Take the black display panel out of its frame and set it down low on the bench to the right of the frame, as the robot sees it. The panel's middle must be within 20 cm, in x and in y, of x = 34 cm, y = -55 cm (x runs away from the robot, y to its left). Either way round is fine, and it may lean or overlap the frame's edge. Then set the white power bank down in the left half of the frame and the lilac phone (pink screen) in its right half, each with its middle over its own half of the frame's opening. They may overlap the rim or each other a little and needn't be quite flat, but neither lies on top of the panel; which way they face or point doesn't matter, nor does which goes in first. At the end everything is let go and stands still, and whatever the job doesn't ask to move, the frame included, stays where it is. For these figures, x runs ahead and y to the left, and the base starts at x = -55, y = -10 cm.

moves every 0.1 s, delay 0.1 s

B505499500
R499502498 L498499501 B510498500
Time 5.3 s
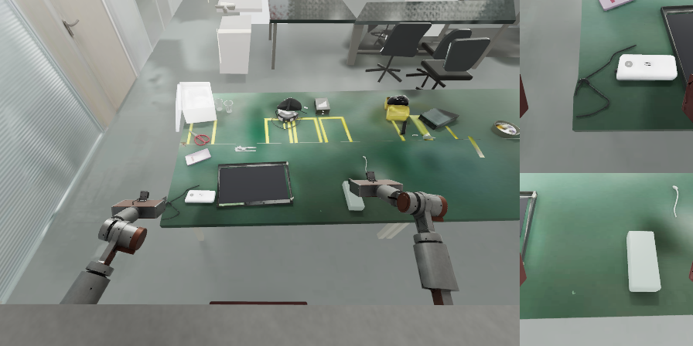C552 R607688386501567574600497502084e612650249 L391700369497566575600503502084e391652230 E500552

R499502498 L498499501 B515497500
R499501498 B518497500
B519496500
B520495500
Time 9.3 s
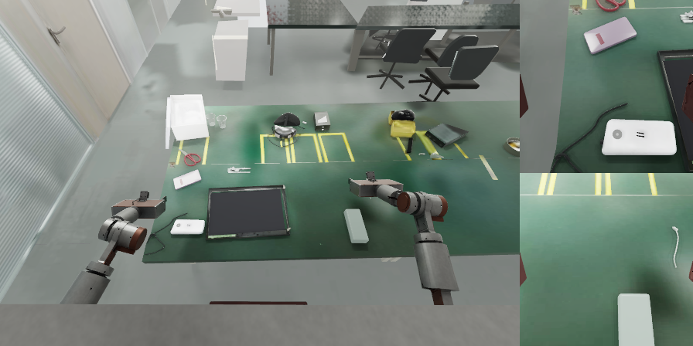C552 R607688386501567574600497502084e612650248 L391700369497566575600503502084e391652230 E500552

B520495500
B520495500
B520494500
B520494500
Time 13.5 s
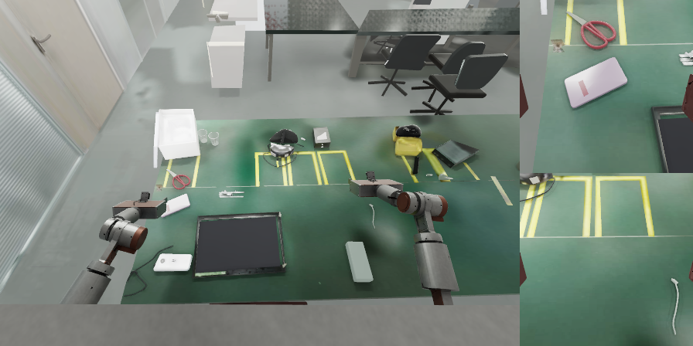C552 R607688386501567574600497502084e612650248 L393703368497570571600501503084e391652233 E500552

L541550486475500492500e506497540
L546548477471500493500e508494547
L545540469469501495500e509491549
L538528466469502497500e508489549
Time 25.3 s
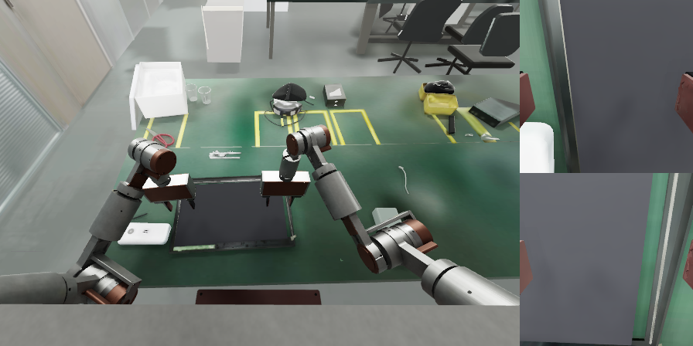C552 R518680352492600499600508506078e569627289 L431680348508600501599492507077e400640278 E500552

R496503501 L504504501
R496503501 L504504501
R496503500 L504503500
R497503500 L504503500500499500500
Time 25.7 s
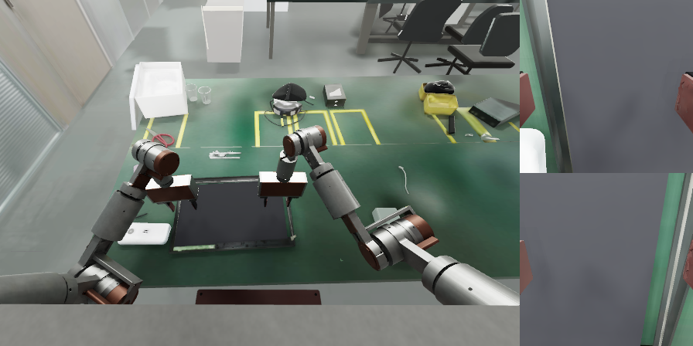C552 R517682353493600499600507506078e570626291 L432682348508600501599492507077e401640278 E500552

R497503500e506500504 L503503501e495499503
R497503500e507499505 L503503501e494499503
R497502501 L502503501
R498502501 L502502500
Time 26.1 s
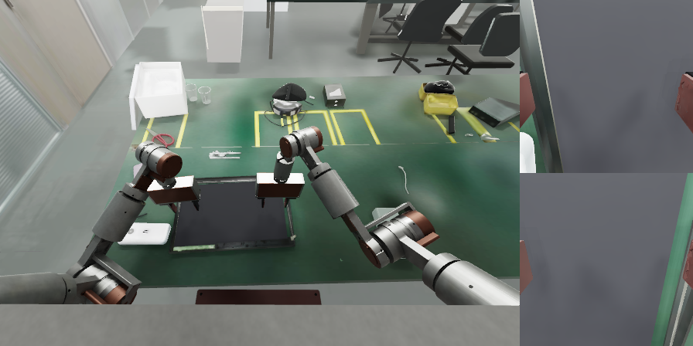C552 R515683352493600499600508506078e570625292 L434683348508600501599492508076e400640278 E500552

R498502501 L502502500
R498502500 L502502500
R498502500 L502502501
R498502500e506500504 L502502501
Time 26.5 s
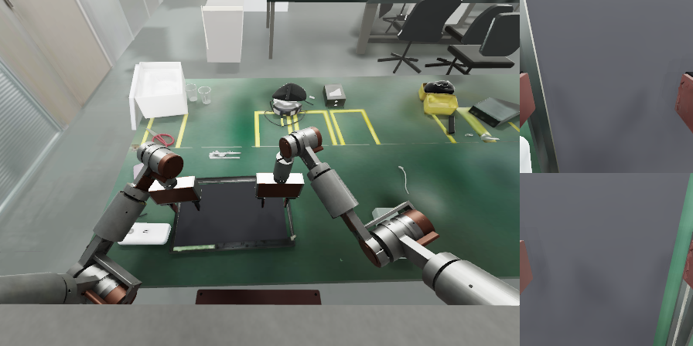C552 R514684353493600499600507506078e570625292 L435684348508600501599492508076e400640278 E500552

R498502501e507500504 L502502500
R499502501 L502502500e495499503
R499502500500499501500 L501502500e494499503
R498502500 L501502501
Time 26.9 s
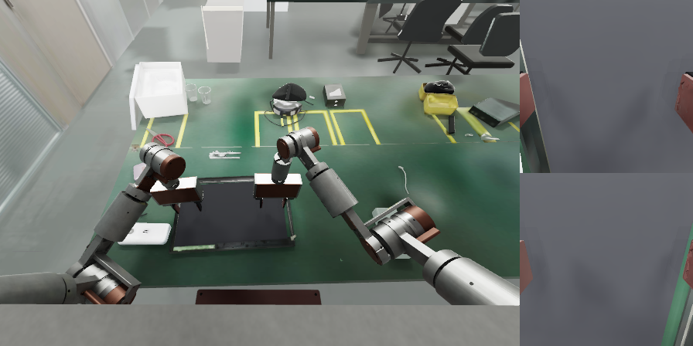C552 R513684353492600499600508506078e571624293 L436685348508600501599492508076e400640278 E500552

R498502501 L502502501
R498502501 L502501500500499500500
R498501500 L501501500
hold
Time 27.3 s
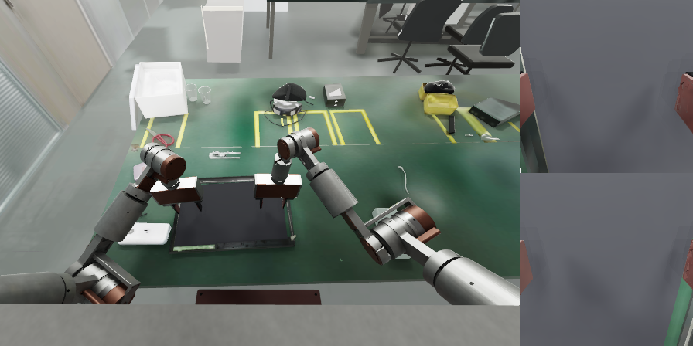C552 R513685353492600499599508506078e571624293 L436685348508600501599492509076e399640279 E500552

Re504500503
Re504500503
hold
hold
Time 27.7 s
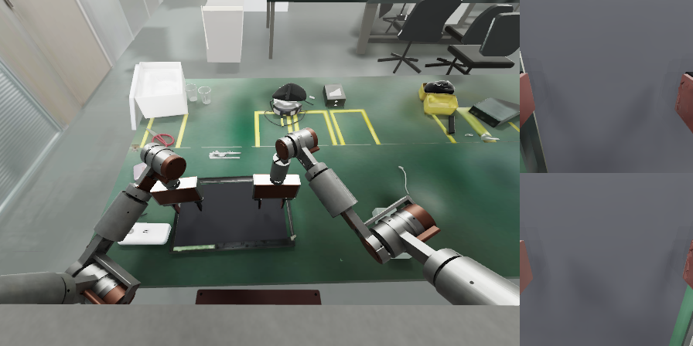C552 R512685352492600499599508507078e571624294 L436685348508600501599492509076e399640279 E500552

hold
R500502500 L501501500
R500503500 L501502500
R500502500 L500503500
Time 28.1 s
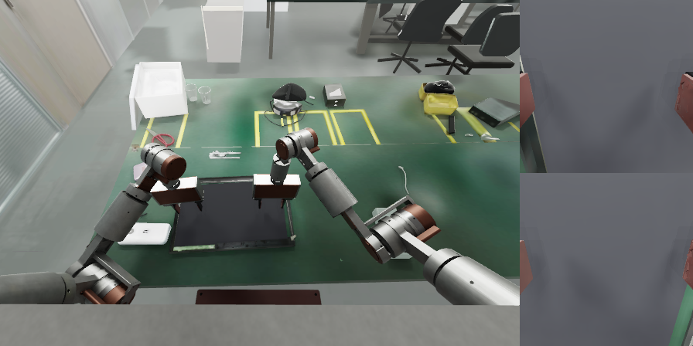C552 R512685353492600499599509507078e571624294 L436685348508600501599492509076e399640279 E500552

R500502500 L500503500
R501503500 L500503500
R501503500 L500503500
R500503500 L500502500
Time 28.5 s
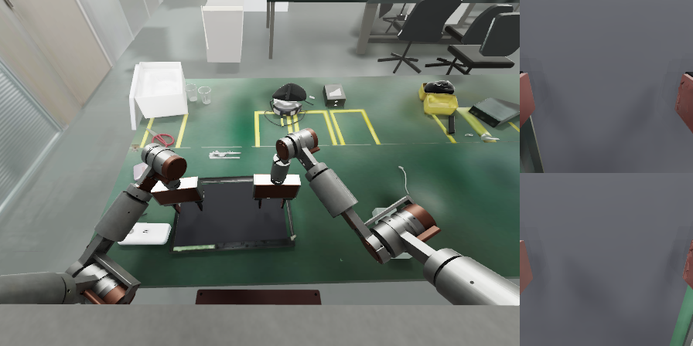C552 R512685353492600499599509507078e572624294 L436686349509600501599491509076e399640279 E500552

R499503500 L500502500
R500503500e505500503 L500503500
R500503500e506499504 L500503500e494499502
R501502501 L500503500e494499502
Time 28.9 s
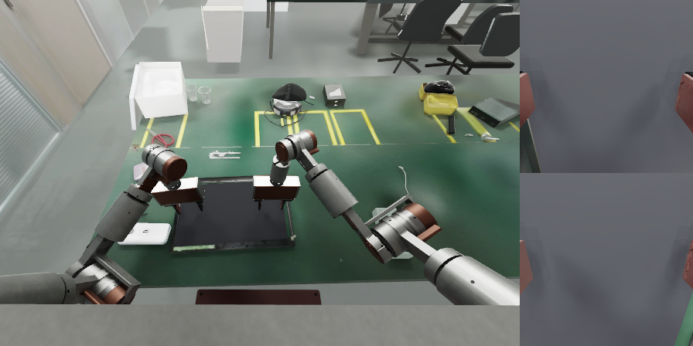C552 R512687353492600499599509507078e572624294 L437687349509600501599491509076e399640278 E500552

R500502500 L499502500
R500503500 L500502500
R500503500 L500503500
R500503500 L500503499
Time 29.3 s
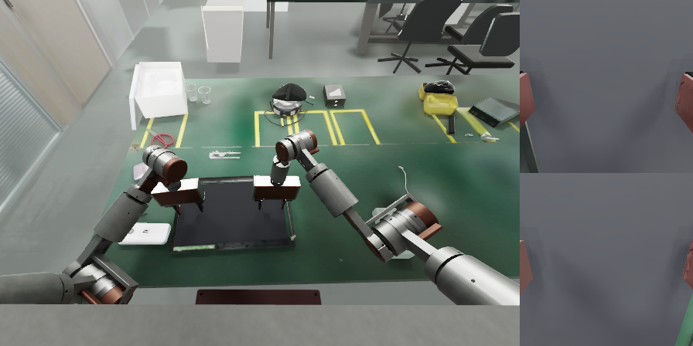C552 R512687353492600499599509507078e573624294 L436688349508600501599491509076e398640279 E500552

R500503500 L500503499
R500503500 L500502500
R500503500 L500502500
R500502500 L500503500
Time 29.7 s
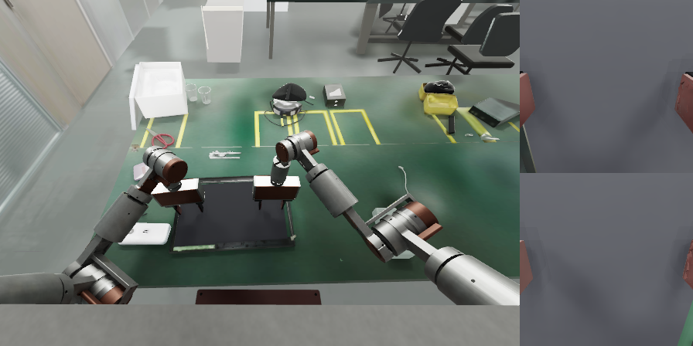C552 R512688353492600499599509507078e573624294 L437688349509600501599491509076e398640278 E500552

R500502500 L500503500
R500503500 L500503500
R500500500 L500500500
R500500500 L500500500
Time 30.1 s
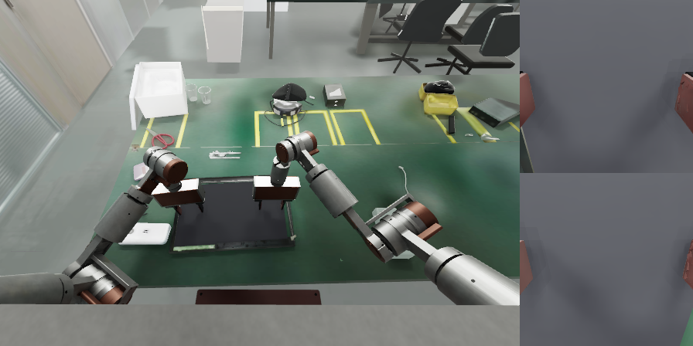C552 R512688353492600499599509506078e573624294 L437689349509600501599491510076e398640278 E500552

L500500500
L500499500
hold
R500502500
R500502500
R500502500
R500503500
R500503500
R500500500
R500500500
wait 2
L500499500
R500502500 L500498500
R500502500
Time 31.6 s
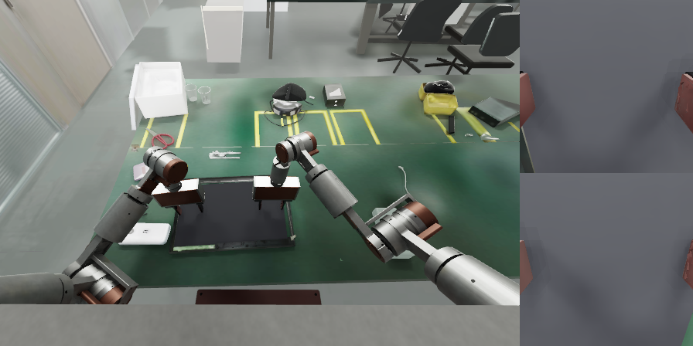C552 R512689354492600499599509506078e573624294 L436689349508600501599492509076e398640278 E500552

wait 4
R501501500
R503502500
R503502500
R502501500
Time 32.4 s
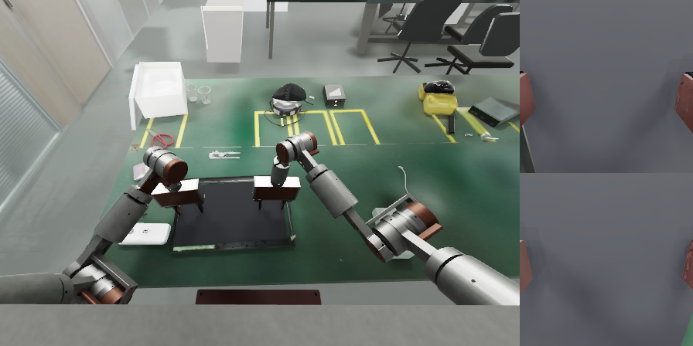C552 R512689354491600499599509506077e573624294 L436689348508600501599492509076e398640278 E500552

R503501500
R503502500
R502502500
R502501500
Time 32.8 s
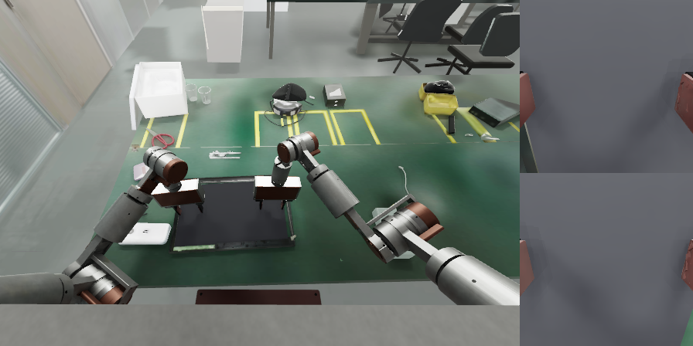C552 R513689354491600499599509506076e574625294 L436689348508600501599492509076e398640278 E500552

R503501500
R503502500
R502502500
R502501500e506500503
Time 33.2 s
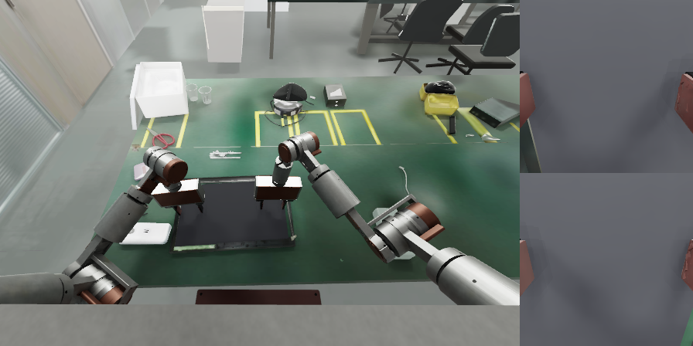C552 R513689354491600499599509506076e574625294 L436689348508600501599492509076e398640278 E500552

R503501500e506500504
R504502500
R502502500
hold
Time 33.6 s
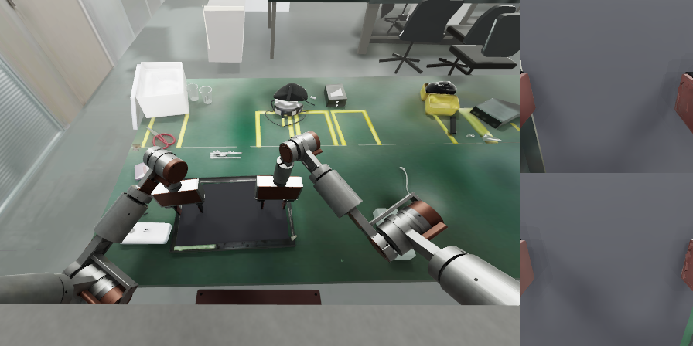C552 R514689354490600500599510506076e576625295 L436689348508600501599492509076e398640278 E500552

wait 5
R501501500
hold
R501500500
R501498500
hold
R502500500 L499501500
R503501500
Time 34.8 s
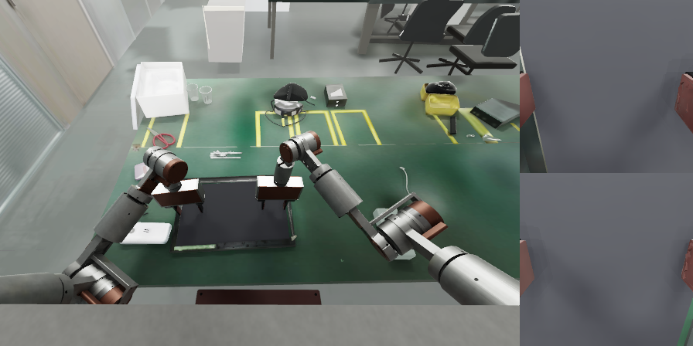C552 R515689354491600499599509506076e576625295 L436689348508600501599492509076e398640278 E500552

R503501500
R502501500 L499500500
R503501500 L498500500
R503501500
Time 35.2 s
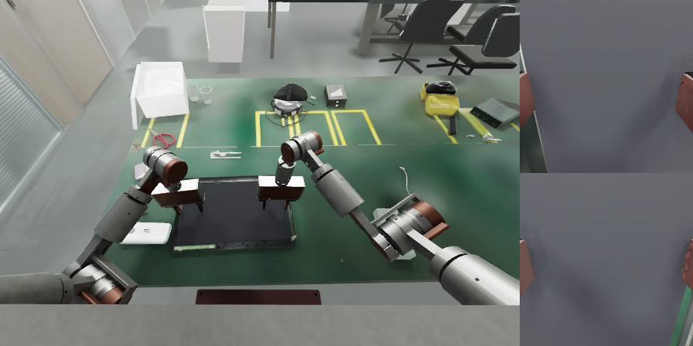C552 R516689354491600499599509506076e577625295 L436689348508600501599492509076e398640278 E500552

hold
R501501500 L499501500
R502501500
R503501500 L499501500
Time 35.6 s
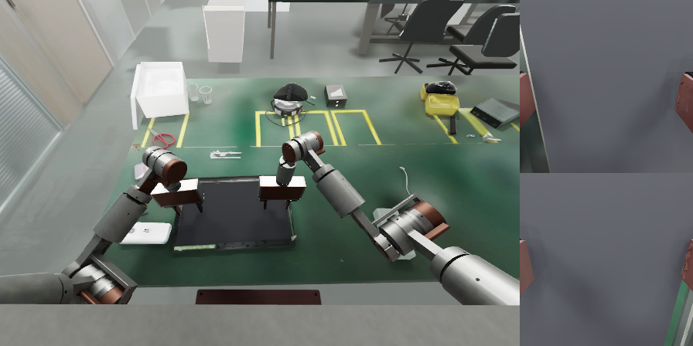C552 R517689354492600499599508506076e578625295 L436689348508600501599492509076e397640278 E500552

R502501500
R502501500 L498501500
R503500501
R503501500
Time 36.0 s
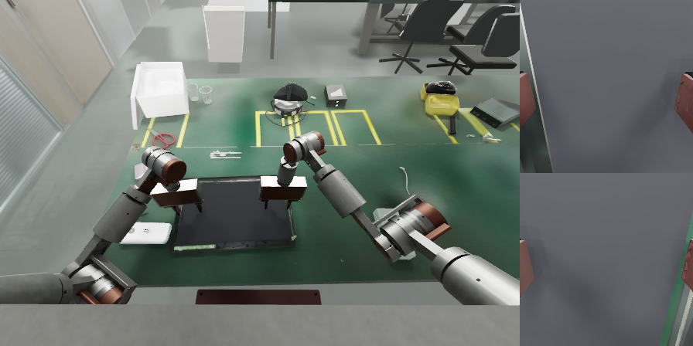C552 R518689354492600499599508506076e578626295 L435689348508600501599492509076e397640278 E500552

R501501500
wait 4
R500501500 L500501500
R500502500 L500502500
R500502500 L500502500
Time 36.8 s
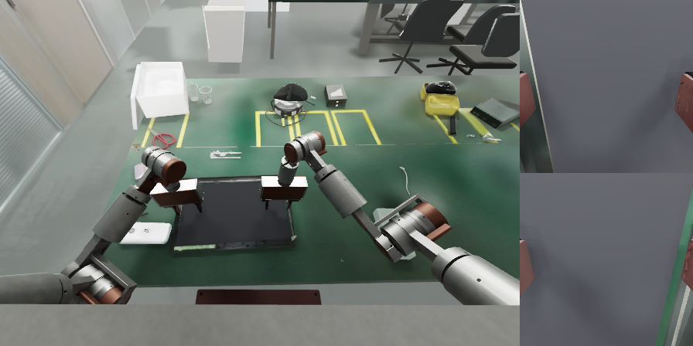C552 R518689354492600499599508506076e579626295 L435689349508600501599492509076e397640278 E500552

R500502500 L500502500
R500502500 L500502500
R500502500
R500502500 L500502500
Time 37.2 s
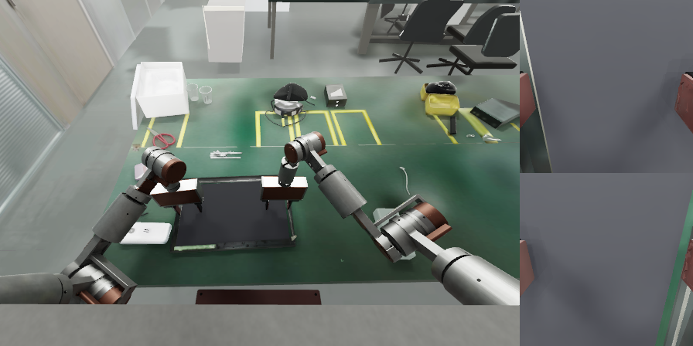C552 R518690354492600499599508506076e579626295 L435689349508600501599491509076e397640278 E500552

R500502500 L500502500
R500502500 L500502500
R500500500 L500500500
R500500500 L500500500
hold
hold
hold
L500502500
L500502500
L500502500
L500502500
L500500500
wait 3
R500501500500500500495 L500501500500500500495
R500501500500500500495 L500500500500500500495
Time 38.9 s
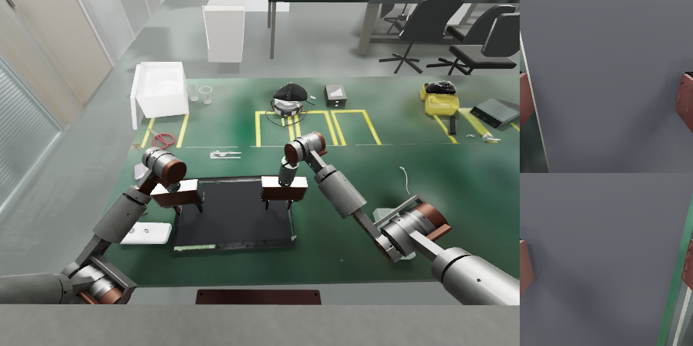C552 R519690354492600499599508506075e579626295 L435690349508600501599492509074e397640278 E500552

R500500500500500500493 L500500500500500500493
R500501500500500500493 L500501500500500500493
R499501500500500500493 L501500500500500500493
R499500500500500500493 L501500500500500500493
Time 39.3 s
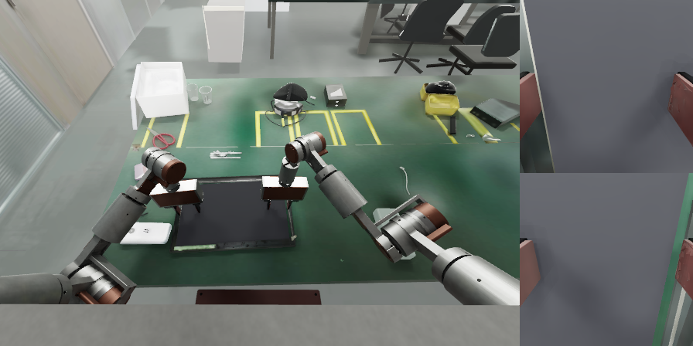C552 R519690354492600499600508505069e579626295 L434690349508600501599492510067e397640278 E500552

R500501500500500500493 L500500500500500500493
R500501500500500500493 L500500500500500500493
R500500500500500500493 L501500501500500500493
R499501500500500500493 L501501500500500500493
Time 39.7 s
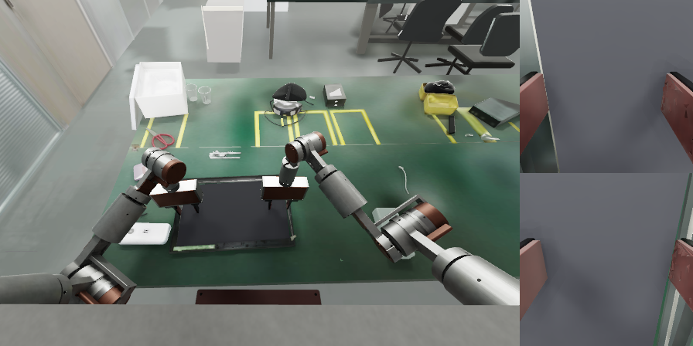C552 R520690354493600499600507505061e579626295 L434690349507600501599493510059e397640278 E500552

R499501500500500501493 L501501500500500499493
R499500500500499501493 L501500500500500499493
R499503497500499501493 L502500500500500500493
R499500499500499500493 L502500500500500500493
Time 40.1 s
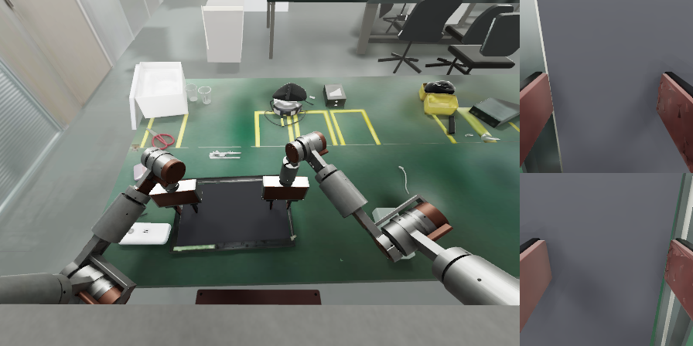C552 R520690355493600499600507505056e579626295 L433690349507600501599493510054e396640278 E500552

R499503495499499500493 L502500500500500499493
R499500499500500501495 L502500500500500499493
R498500499500500501493 L502500500500500500493
R498501499500500500495 L503500500500500500507
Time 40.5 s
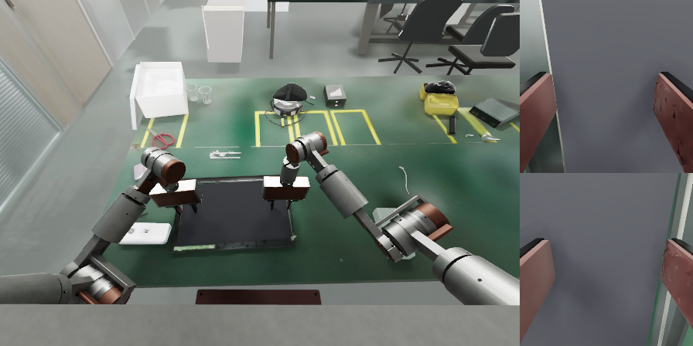C552 R521690354493600499600507505054e580626295 L433690349507600501599493510051e396640278 E500552

R498500499500500500495 L503500500
R497503496499499501507 L502500500
hold
R498500499 L502500500
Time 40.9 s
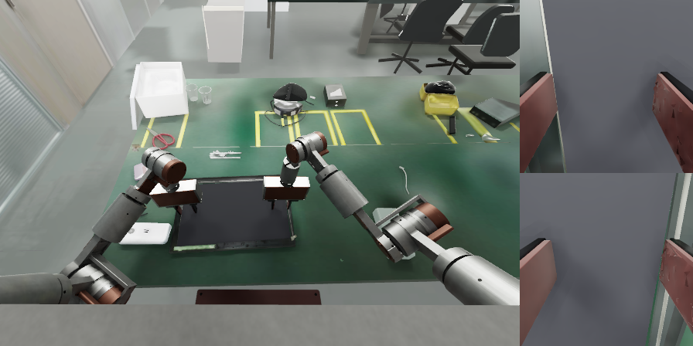C552 R521690354494600499600506505052e580626295 L433690349507600501599493510051e397640278 E500552

R498500499 L502500500
R498500499 L502501500
R498498499 L502498500
R498495500 L502495500
R498490500 L502490500
R498485500 L502486500
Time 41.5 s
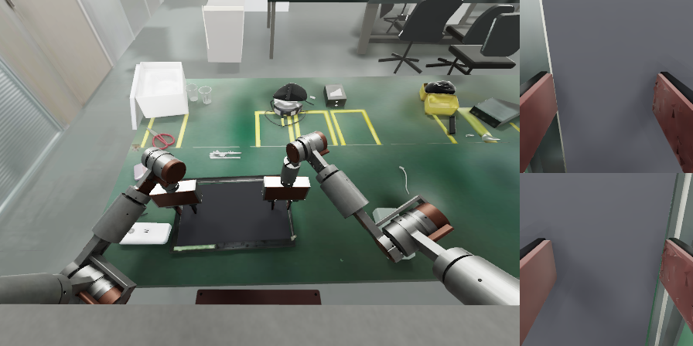C552 R521688353493600498600507506052e580626295 L433689348506600500599494510051e397640278 E500552

R498484500 L503484501
R498484500 L503484500
R498491500 L502491500
R498498500 L502498500
